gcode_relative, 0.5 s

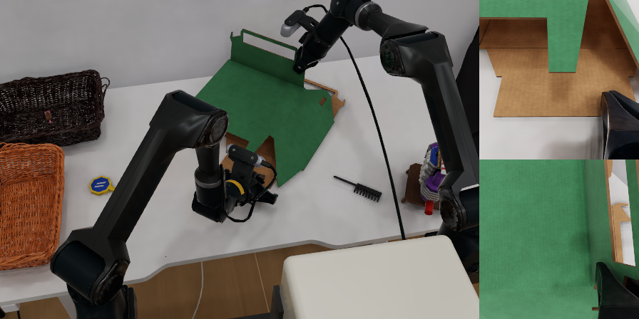R 557 -178 139, 23 34 -91, 75 -65 -6, 2. L 329 -31 13, 63 -55 -55, -65 -76 1, 0. Camera -399 157 989, 63 -12 -77, -19 -98 0

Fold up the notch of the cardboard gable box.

T1 G91 G1 X-12.6 Y-25.4 Z3.4 A6.3 B6.9 C0.2 S0.0
T2 G91 G1 X-2.5 Y1.6 Z-3.8 A0.6 B0.6 C-0.3 S0.0
